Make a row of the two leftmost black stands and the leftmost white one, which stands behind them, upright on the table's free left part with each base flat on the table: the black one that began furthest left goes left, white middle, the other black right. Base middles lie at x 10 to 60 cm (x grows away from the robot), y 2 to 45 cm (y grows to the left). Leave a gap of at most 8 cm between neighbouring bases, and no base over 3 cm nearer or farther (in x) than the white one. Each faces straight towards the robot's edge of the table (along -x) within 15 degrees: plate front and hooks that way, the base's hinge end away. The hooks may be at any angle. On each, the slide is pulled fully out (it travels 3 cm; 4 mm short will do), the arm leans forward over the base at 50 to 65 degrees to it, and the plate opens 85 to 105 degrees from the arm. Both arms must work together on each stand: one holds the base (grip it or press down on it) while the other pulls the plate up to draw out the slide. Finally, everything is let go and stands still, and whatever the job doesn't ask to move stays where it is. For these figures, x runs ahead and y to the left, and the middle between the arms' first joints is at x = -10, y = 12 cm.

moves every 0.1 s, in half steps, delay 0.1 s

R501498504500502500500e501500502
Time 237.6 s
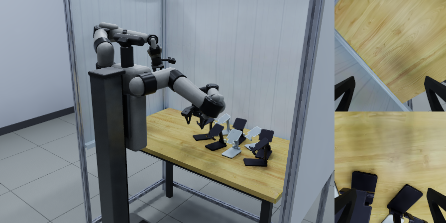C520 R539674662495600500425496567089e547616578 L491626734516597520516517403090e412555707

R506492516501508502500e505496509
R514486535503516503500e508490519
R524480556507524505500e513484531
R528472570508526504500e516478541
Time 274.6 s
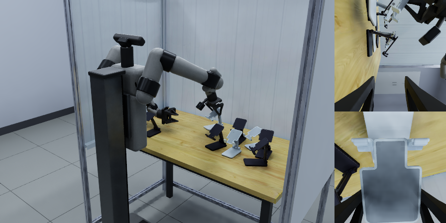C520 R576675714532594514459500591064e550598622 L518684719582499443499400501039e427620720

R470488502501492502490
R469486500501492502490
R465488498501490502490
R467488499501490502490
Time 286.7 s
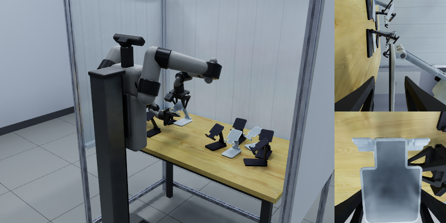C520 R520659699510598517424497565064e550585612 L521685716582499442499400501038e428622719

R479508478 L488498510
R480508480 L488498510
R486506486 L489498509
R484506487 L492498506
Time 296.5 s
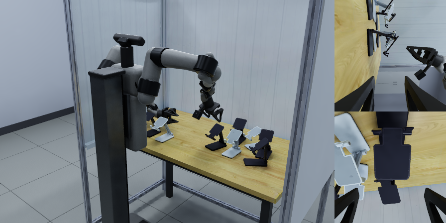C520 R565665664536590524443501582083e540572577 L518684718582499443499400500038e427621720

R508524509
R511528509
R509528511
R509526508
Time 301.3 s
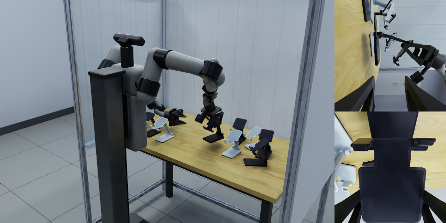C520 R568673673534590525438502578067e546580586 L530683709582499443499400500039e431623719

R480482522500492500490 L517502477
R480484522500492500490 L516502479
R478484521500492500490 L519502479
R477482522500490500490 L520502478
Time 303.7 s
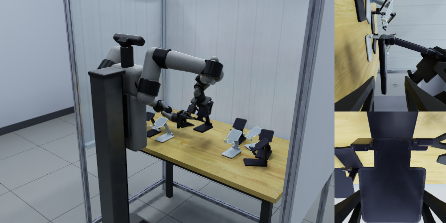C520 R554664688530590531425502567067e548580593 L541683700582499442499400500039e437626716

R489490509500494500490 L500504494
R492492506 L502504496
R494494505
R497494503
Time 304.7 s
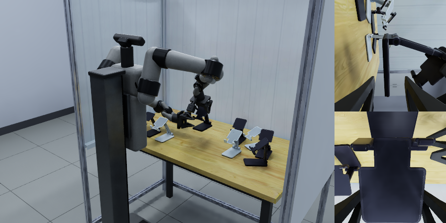C520 R553663689529590531424502565067e548579594 L541683699582499442499400500039e437627716

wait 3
L508502494
L517504483
L522504479
L523500478
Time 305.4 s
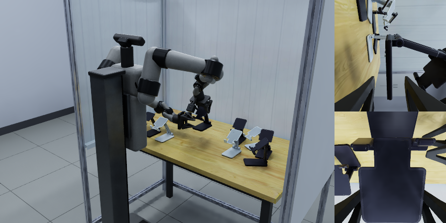C520 R553663689529590531424502565067e548579594 L543684698582499442499400500039e438628715

L524502482
L526502481
L527498480
L527498480
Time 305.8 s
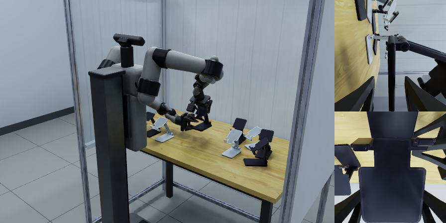C520 R553663689529590531424502565067e548579594 L547685694582499442499400501039e442629714

L519498489
L518498490
L518498490
L520496486
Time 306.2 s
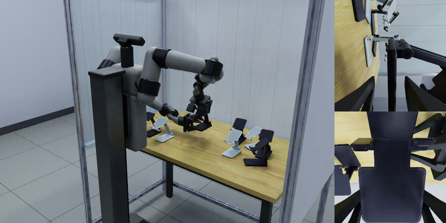C520 R553663689529590531424502565067e548579594 L551685691582499442499400501039e444630712

L512496490500500500462
L506498498500500500462
L501498502500500500477
L501498502500500500492
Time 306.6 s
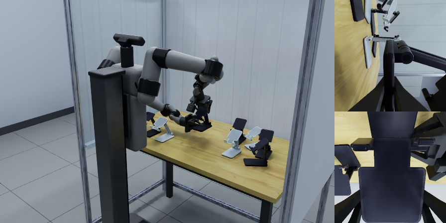C520 R553663689529591531424502565067e548579594 L553685690582499442500400500009e446631712

L501498502500500500492
L501498502500500500492
R497496497497500503490
R494492492494500505490
R492490491491500508490
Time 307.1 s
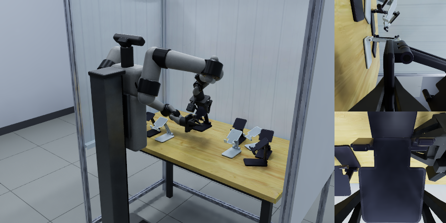C520 R553662689528591530424502564067e548579594 L553685690582499442500400500009e446631712

R492490491491502508490
R491492492492500506490
R493496495495500504490
R493496495494500505490
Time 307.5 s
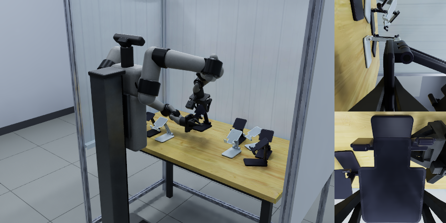C520 R551660687524594525424502565067e548577594 L553685689581499442500400501009e446631712

R492498494494500505490
R492496496494500505490
R492496494494500505490
R493496495495500504490
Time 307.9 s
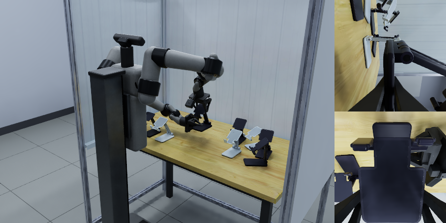C520 R550659685521595521424502565067e548577595 L553685690581499442500400501009e446631712

R493498495495500504490
R492498494494500505490
R492498494494500505490
R493496495495500504490
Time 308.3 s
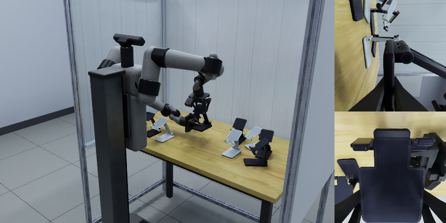C520 R549659684519597518424502565067e548576595 L553685689581499442500400501009e446631712

R493496498497500505490
R492496496497498505490 L498502504
R490494495495498504490 L498504504
R489494496495498504490 L497504505
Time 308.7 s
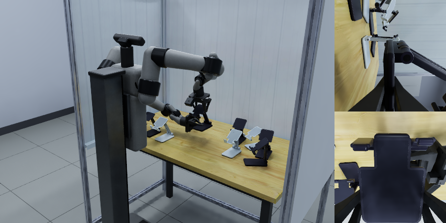C520 R548659682516598515424503565067e548576595 L553684689581499442499400501009e446631711

R490494501 L497504505
R494496502 L495508507
R494496502 L495508507
R494496502 L494508505
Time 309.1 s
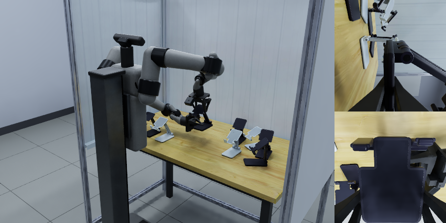C520 R548659682515598513424503565067e548576595 L554684689581498442498400501009e446631711

R494496502 L495508507
R494498502 L495508507
R494498502 L494510505
R494498502 L494510505
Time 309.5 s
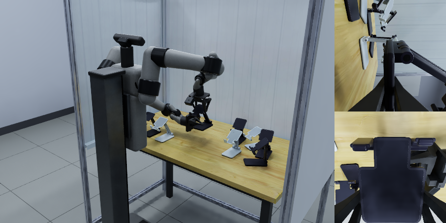C520 R548658682515598513424503565067e548576596 L554683689581498442498400501009e446631712

R494498502 L494510505
R494498502 L494510505
R494500502 L492512506
R494500502 L494512505
R494500502 L494510505
R494500502 L492510506
R494500502 L494510505503498503530
R496500501 L494512505503498503530
L493508501500500503524
R516506494500506497490 L498498491497502500506
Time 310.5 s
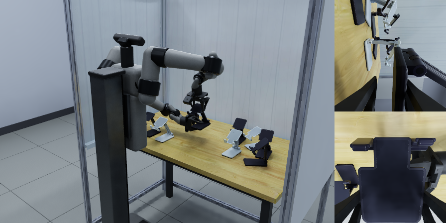C520 R545657683513598514422501563067e548576596 L553685691582500443500400499036e446631712

R515506496 L499496493
R510506497 L500496494
R509504495 L500498494
R506502495 L490498503
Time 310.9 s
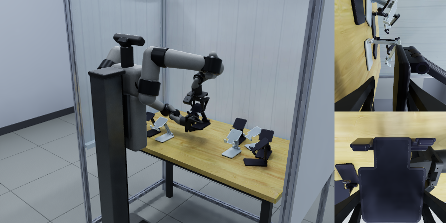C520 R545657683513598515422501563067e548576596 L553685691582500443500400499039e445631712

R503502497 L481498511
L473500518
L479502518
R497502497 L480500517
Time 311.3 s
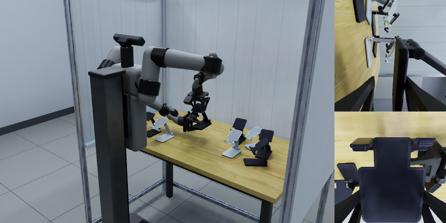C520 R546657683514598515423502564067e547575596 L550685692582500443500400500039e443630713

R495504494 L477496517
R492504494 L473496520
R488504495 L474498525
R488502495 L475498523
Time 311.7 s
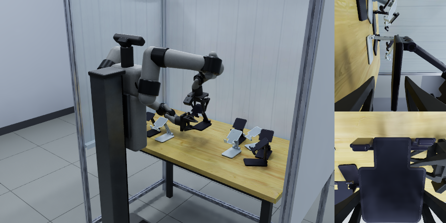C520 R546658682515598514423502564067e547575595 L545686695582499443500400501039e440629714

R489504493 L476496521
R490502495 L477496517
R484506493 L482498516
R477508488 L485498513
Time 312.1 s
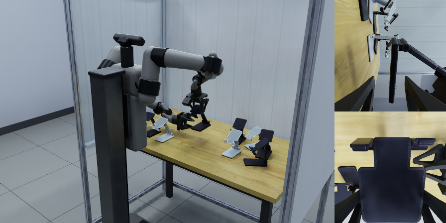C520 R545659681515598514424502564067e547575594 L541685699583499444500400501039e437628716

R471512485 L486498512
R474510485 L485498513
R474510485 L485498513
R481506490 L489498509
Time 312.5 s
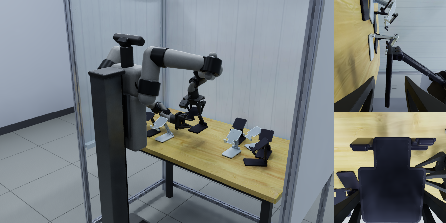C520 R540661678515598515423502564067e547575593 L538685701583499444500400501039e435627716

R479508491 L494496505
R478510492 L498496501
R470512489
R473512489
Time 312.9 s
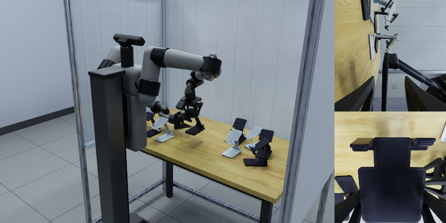C520 R536662677514598515423501564067e546576592 L537685701583499444500400501039e434627716

R473512489
R473512489
R473512489
R481508493
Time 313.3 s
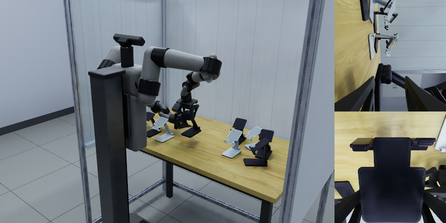C520 R531665675514598515423501564067e546576591 L537685702582499443499400501039e434627717

R478508495
R475510498e499496514
R466514497e499496517
R469510503
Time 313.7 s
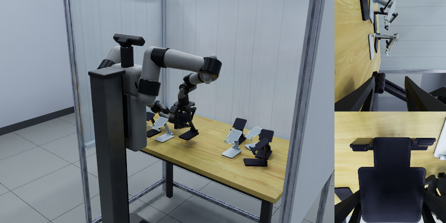C520 R526669672514598513424502565067e546577591 L537685702582499443499400500039e434627717

R473502512
R470506505
R467510499
R474508501
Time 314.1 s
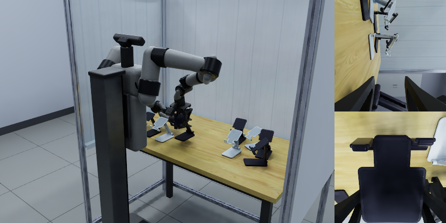C520 R522670674515598515424502565067e547578594 L537685702582499443500400500039e434627717

R476512499e501496520
R480512501e500494521
R484508506
R495506510
